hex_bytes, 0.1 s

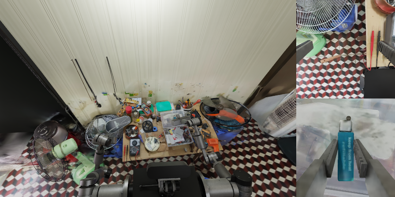R 245 1129 692, -16 77 61, 96 -3 28, 21. L -353 1101 445, -2 96 28, 100 2 3, 92. Camera 1294, -2 76 65, 100 2 0

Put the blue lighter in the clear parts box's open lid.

7FC80280E800800800FFF800800800800800800000
